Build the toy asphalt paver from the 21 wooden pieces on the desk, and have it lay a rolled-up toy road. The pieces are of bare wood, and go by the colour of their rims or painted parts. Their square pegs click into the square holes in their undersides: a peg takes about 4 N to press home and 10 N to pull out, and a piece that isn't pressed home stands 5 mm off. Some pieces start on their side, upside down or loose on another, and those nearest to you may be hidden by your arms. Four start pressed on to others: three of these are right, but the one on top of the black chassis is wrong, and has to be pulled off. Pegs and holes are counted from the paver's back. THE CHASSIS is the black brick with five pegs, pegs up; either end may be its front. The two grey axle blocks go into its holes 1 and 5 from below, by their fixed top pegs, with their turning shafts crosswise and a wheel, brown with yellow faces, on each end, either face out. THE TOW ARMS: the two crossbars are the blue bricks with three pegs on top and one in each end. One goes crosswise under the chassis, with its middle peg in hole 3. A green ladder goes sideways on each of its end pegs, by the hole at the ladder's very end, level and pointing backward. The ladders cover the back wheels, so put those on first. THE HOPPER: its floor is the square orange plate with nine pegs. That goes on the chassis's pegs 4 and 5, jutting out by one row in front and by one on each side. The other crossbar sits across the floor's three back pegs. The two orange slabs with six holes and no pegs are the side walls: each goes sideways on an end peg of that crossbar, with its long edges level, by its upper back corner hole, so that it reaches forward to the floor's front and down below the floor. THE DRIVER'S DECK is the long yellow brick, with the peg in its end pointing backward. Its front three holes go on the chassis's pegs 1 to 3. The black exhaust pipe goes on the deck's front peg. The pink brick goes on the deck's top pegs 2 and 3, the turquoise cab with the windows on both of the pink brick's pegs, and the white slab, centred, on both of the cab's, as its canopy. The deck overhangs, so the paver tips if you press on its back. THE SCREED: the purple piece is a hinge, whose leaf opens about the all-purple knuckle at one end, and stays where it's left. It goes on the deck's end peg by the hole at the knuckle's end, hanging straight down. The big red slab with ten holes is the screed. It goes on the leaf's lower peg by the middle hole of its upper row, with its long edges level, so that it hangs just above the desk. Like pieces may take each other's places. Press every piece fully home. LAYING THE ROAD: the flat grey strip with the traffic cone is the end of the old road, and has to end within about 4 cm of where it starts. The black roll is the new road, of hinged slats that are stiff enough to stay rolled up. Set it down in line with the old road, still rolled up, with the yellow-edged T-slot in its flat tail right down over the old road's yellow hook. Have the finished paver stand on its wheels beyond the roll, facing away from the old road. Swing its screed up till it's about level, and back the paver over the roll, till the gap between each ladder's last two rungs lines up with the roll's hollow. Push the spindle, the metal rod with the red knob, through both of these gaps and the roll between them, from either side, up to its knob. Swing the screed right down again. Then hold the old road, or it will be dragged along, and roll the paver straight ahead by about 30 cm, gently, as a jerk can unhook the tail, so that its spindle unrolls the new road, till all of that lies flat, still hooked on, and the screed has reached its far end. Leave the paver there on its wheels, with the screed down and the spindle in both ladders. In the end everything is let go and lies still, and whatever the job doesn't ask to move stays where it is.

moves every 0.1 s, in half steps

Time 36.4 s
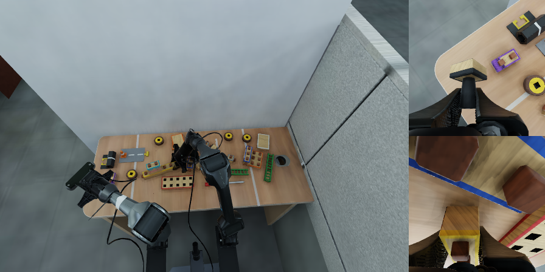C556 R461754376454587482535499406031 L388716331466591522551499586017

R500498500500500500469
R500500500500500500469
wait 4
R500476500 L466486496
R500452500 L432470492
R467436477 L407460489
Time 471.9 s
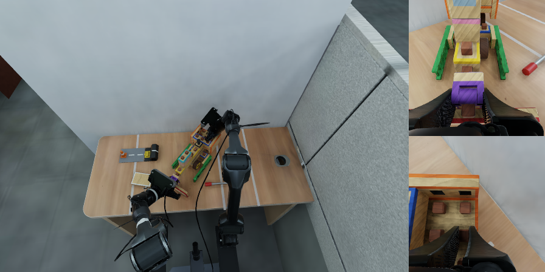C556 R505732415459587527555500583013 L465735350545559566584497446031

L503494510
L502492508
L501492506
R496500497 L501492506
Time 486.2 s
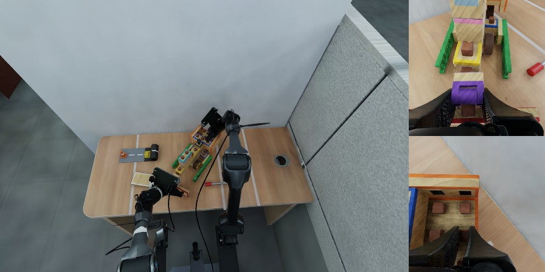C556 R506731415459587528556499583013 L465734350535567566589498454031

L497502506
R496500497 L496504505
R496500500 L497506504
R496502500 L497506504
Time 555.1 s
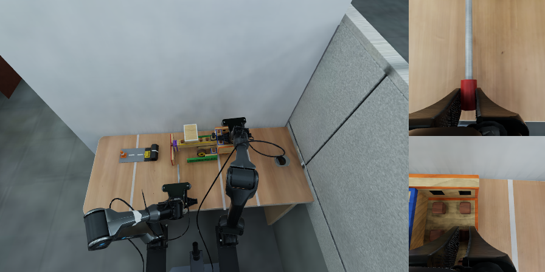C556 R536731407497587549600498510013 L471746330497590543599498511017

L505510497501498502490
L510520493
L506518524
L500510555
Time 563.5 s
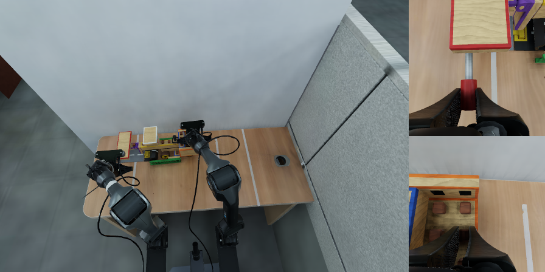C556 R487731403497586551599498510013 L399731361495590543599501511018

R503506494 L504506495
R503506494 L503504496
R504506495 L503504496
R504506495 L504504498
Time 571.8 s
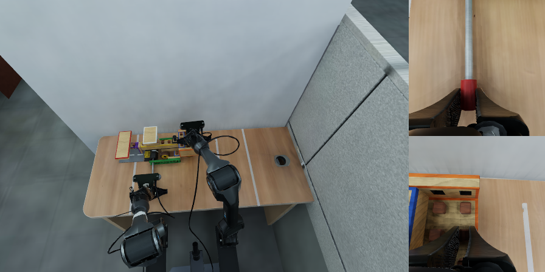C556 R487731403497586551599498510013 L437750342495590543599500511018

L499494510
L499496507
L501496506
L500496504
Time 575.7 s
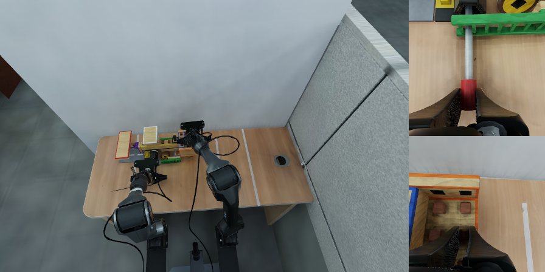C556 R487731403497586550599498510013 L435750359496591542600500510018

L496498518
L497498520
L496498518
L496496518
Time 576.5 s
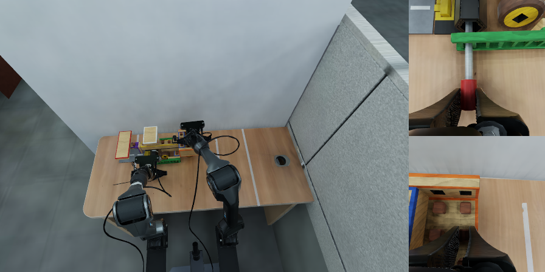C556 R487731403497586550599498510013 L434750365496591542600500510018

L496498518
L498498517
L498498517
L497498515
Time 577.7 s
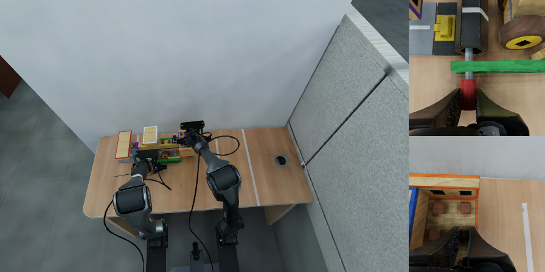C556 R487731403497586550599498510013 L433750372496591542600500510018

L499498514
L498498508
hold
hold
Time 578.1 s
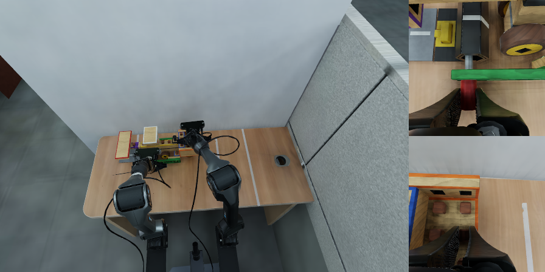C556 R487731403497586550599498510013 L433750374496590543600500510018

hold
hold
L499500498500500500523
L499500498500500500523
L499500498500500500518
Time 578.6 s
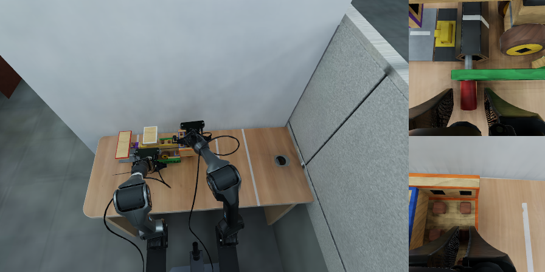C556 R487731403497586550599498510013 L433750374496590543600500510038

hold
hold
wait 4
L502478487
L504456478
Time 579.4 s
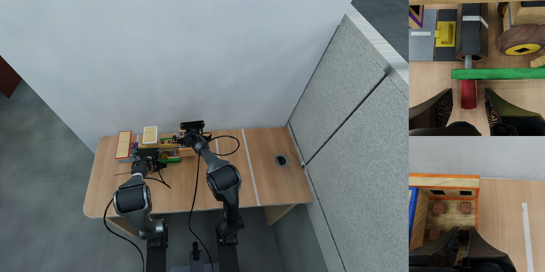C556 R487731403497586550600498510013 L434748373496590543600500509039

L505418459
L506390444
L492372447502490492500
L479368452503480485500
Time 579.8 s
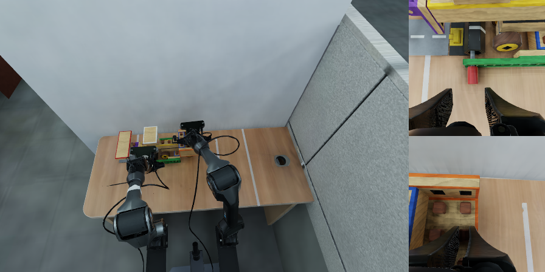C556 R487731403497586550600498510013 L433730366496590544599499511039

L442390486510458465500
L417410515519438447500
L398422539525426437500
L392430552527422433500
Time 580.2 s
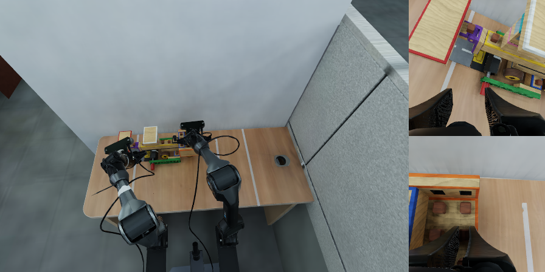C556 R487731403497586550600498510013 L418715368502585552586472543039

L388432554526420431500
L388432554527418428500
L397446563522424427500
L405462572516430425500
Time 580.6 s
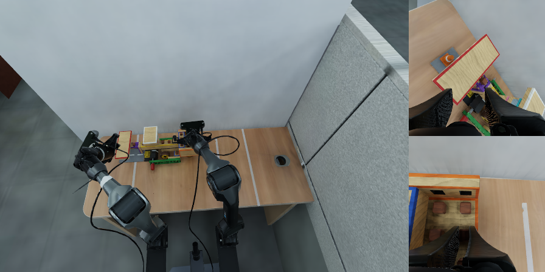C556 R487731403497586550600498510013 L398705376504576565544440567039

L456520583501466438500
L500568589488498449500
L525588564489514467500
L527584538494512481500
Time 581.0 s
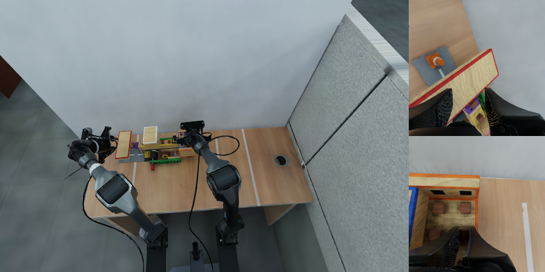C556 R487731403497586550600498510013 L394716388519576562523435573039

L518548517500506491500
L512522509
L507508508
L506504506
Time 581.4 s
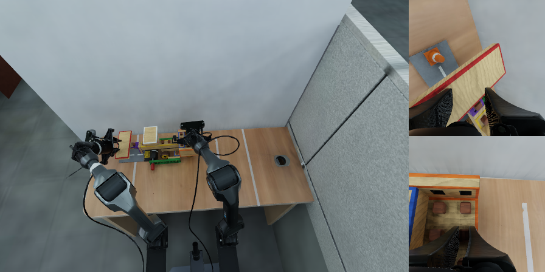C556 R487731403497586550600498510013 L396720388522576561523435573039

L506504506
L506504506
L506502506
L502502504
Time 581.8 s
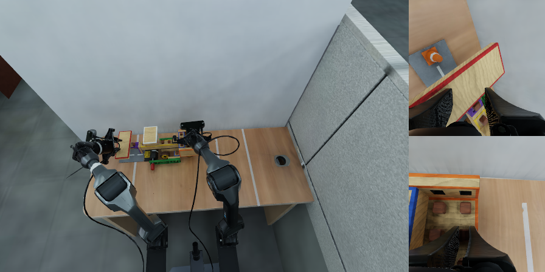C556 R487731403497586550600498510013 L396720389522575562522434572039

hold
hold
L500510500500500500461
L503520501498500501461
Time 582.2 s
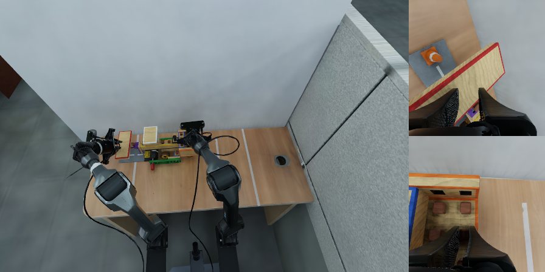C556 R487731403497586550600498510013 L396721389522575562522434572015

L500536500498500501475
L498548501500500500495
L494556501
L491558500
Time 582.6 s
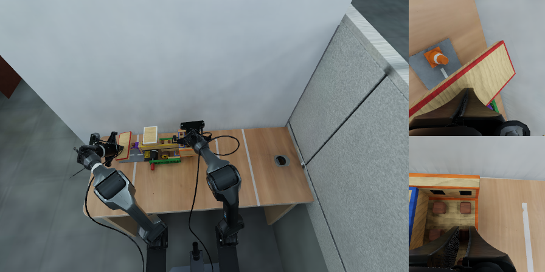C556 R487731403497586550600498510013 L397727390522576562522435572000

L495558498
L496556497
L504554498
L511554499
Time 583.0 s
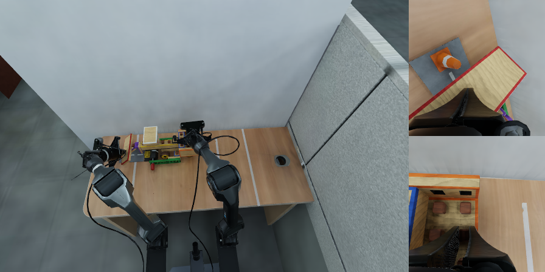C556 R487731403497586550600498510013 L397738389522575562522434572000

L521552500
L529546503
L524532503
L522522504
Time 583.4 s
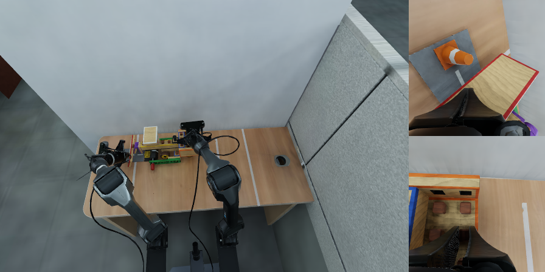C556 R487731403497586550600498510013 L400744390521576562522435572000

L522516502
L523516501
L523514501
L519510501
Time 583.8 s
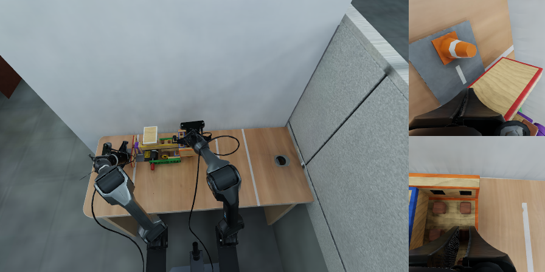C556 R487731403497586550600498510013 L403747390521576562522435572000

L519506501
L522502502
L526500502
L523496501
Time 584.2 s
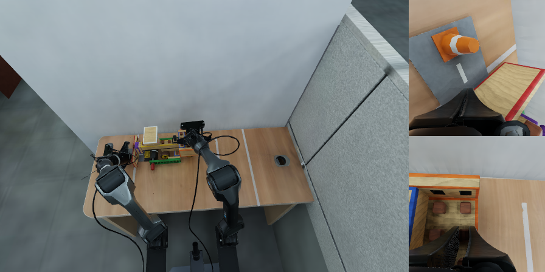C556 R488731403497586550600497509013 L404748390519576562521435573000

L521494500
L521494500498506496500
L521494500498506496500
L521494500500506496500
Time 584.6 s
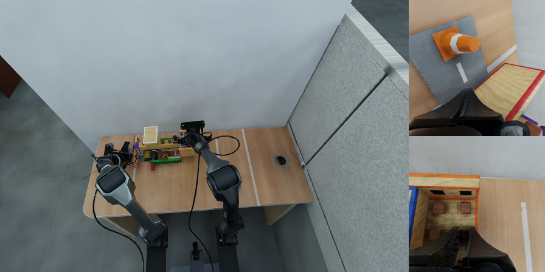C556 R488731403498586550600497509013 L404749390519576562520435573000

L521494500501506497500
L518494499501506497500
L516494500499506498500
R494500501 L513496500
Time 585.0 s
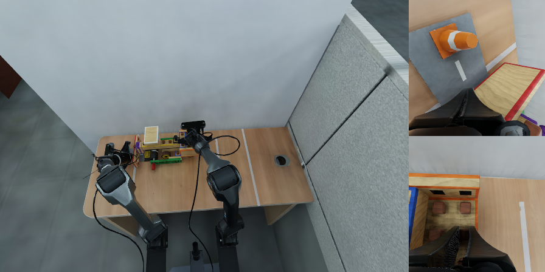C556 R489731403498587550600497509013 L405748390519576562521435573000

R494500501 L512496500
R494500501 L512496500
R496500500 L510496501
R496500500 L500496500
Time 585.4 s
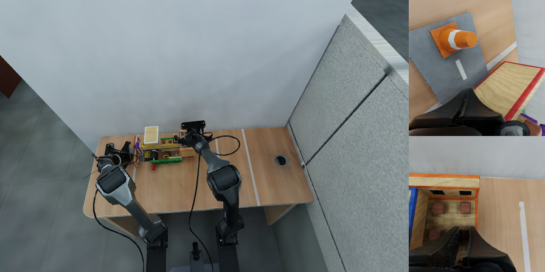C556 R489731403498587550600497509013 L405748390519577561522436573000

R496500500 L491494500
R496500500 L476496497
R496500500 L459500492
R496500500 L452518487
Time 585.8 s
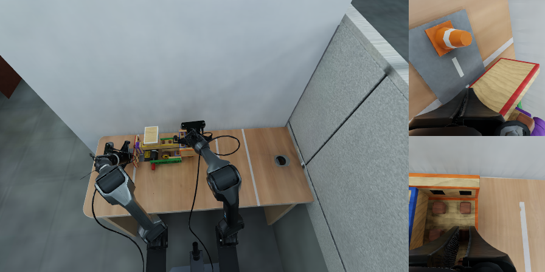C556 R488731403498587550600497509013 L406747390525575561523435572000

L445536482
L448542487500494504500
L452540492501492506500
R504500500 L462542489497490506500
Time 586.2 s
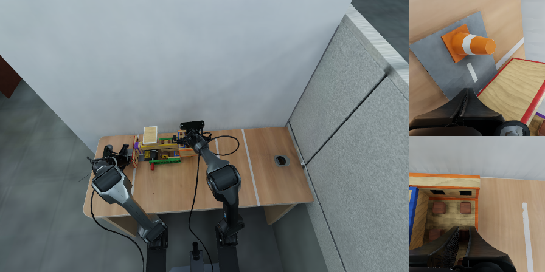C556 R487731403497586550599497510013 L403752388527575560525434571000

R504500500 L466544484494490506500
R504500500 L468548479489490506500
R504500500 L465540482491488505500
R504500500 L464540481489488506500
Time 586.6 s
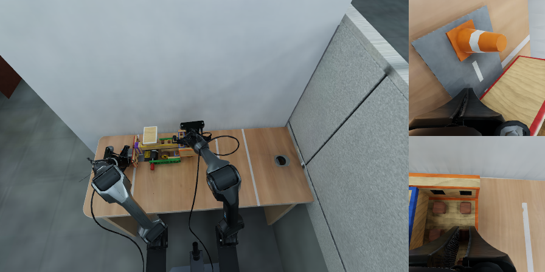C556 R487731403497586550599497510013 L404754387528576559526435571000

R504500500 L465546478489488506500
R504500500 L466550475488488507500
L467554472487490505500
L469560469484490504500
L471562468484490504500
L471564468484490504500
L471564468484490504500
L471564468484490504500
L471564468484490504500
L471564468484490504500
L471564468484490504500
L471564468484490504500
L471562468484490504500
L471562468484490504500
L471564468484490504500
L471564468484490504500
R503500501 L471562468484490504500
L471562468484490504500
R507500501 L471564468484490504500
R512500500498500501490 L471564468484490504500
R516500500 L471564468484490504500
R522500499 L471564468484490504500
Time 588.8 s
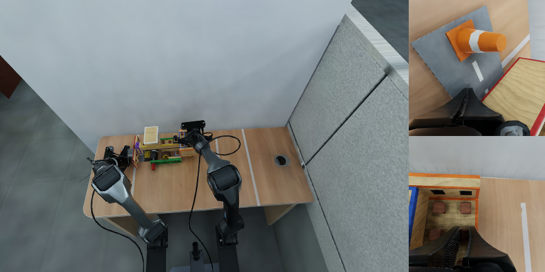C556 R489731403497587550599498510013 L404754387528576559526435571000

R527500499 L471564468484490504500
R530500500501502502490 L471564468484488504500
R534500500 L471562468484488504500
R534500500501504502490 L471564468484490504500
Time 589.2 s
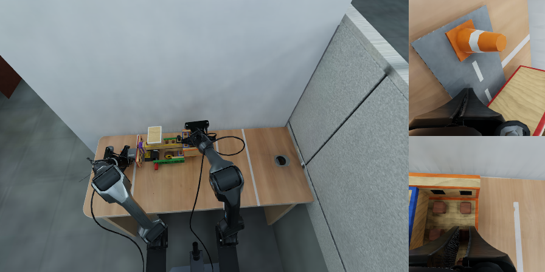C556 R493731403497587550599498510013 L404754387528576559526435571000

R537500501 L471564468484488504500
R538500500 L471562468484488504500
R539500501 L471562468484488504500
R539500501 L471564468484488504500
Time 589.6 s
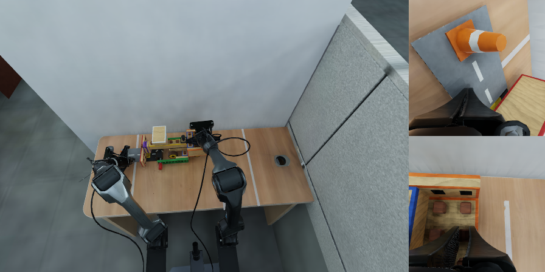C556 R499732403497587550600498510013 L404754387528576559526435571000

R539500501 L470564466484488504500
R540500503 L471564468484488504500
R540498503 L471564468484488504500
R539500501 L471564468484488504500
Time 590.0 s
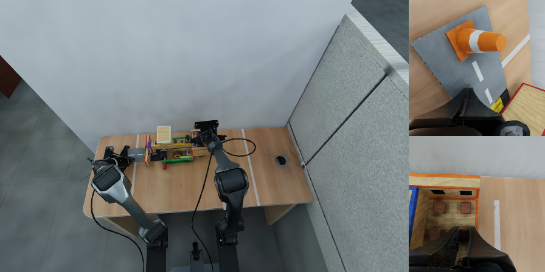C556 R503731403497587550600498510013 L404754387528576559526435571000

R540500503 L471564468484488504500
R540498503 L471564468484488504500
R539498504 L471564468484488504500
R540500503 L471564468484488504500
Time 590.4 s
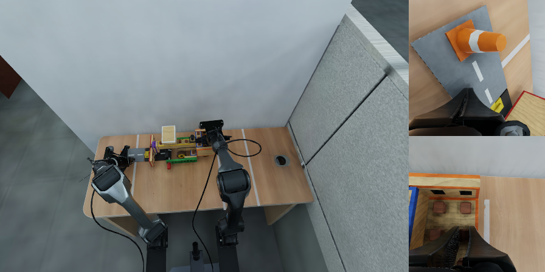C556 R510732403496587549600499510013 L404754387528576559527435571000

R540498503502504499490 L471564468484488504500
R540498503 L471564468484488504500
R541498505 L471564468483488502500
R543500504 L471564468484488504500
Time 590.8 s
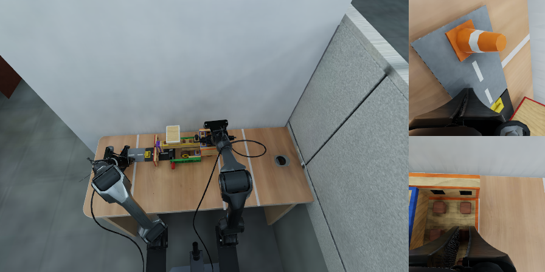C556 R514732404497587549600499509013 L404754387528576559527435571000

R542498507 L471562468484488504500
R542498507 L471562468484488504500
R542498507 L471564468483488502500
R542498507 L471564468483488502500
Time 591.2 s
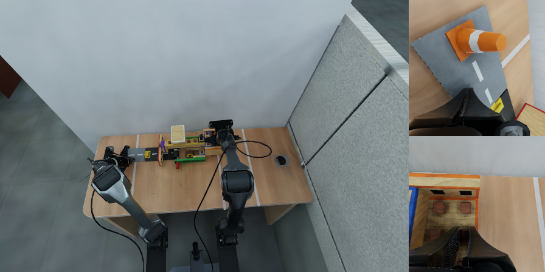C556 R521732404497587549600499509013 L404754387528576559527435571000

R542498507 L471562468484488504500
R541498508 L471562468484488504500
R541498508 L471564468483488502500
R541498508 L471564468483488502500
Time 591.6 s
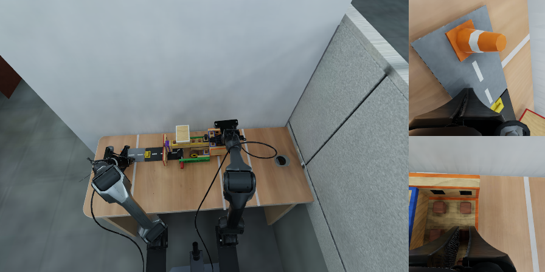C556 R527732404497587549600499509013 L404754387528576559527435571000

R541498508 L471562468484488504500
R541498508 L471562468484488504500
R541498509 L471564468483488502500
R541498509 L471564468484488504500
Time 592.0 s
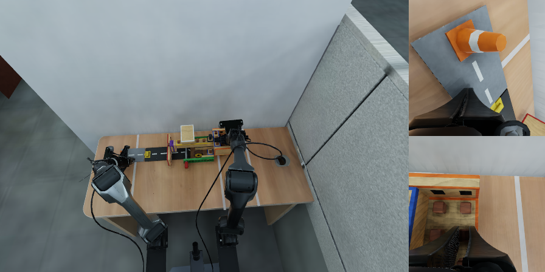C556 R532731404496587550600499509013 L404754387528576559527435571000

R541498509 L471564468484488504500
R541498509 L471564468484488504500
R541498509 L471562468484488504500
R541498509 L471564468484488504500
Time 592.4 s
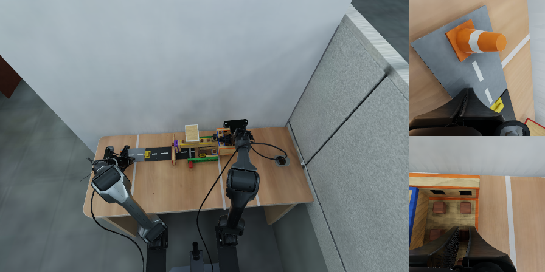C556 R537732405496587550600499509013 L404754387528576559527435571000

R541498509 L471564468483488502500
R543498508 L471562468484488504500
R543498508 L471562468484488504500
R543498508 L471564468483488502500
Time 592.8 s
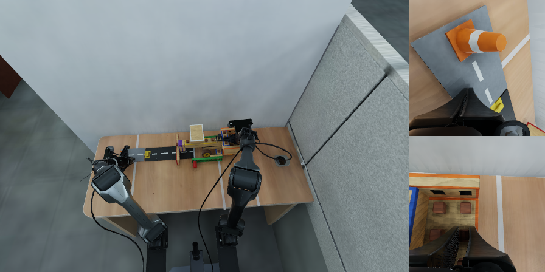C556 R543732405496587550600499509013 L404754387528576559527435571000

R543498508 L471564468484488504500
R543498508 L471562468484488504500
R543498508501502497490 L471562468484488504500
R543498508 L471564468483488502500
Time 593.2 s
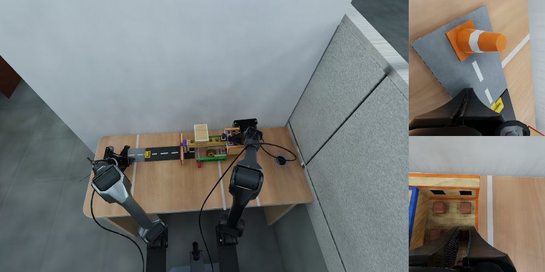C556 R548732405496587550600499509013 L404754387528576559527435571000

R543498508 L471564468483488502500
R545498507 L471562468484488504500
R546498509 L471564468484488504500
R546498509 L471564468484488504500
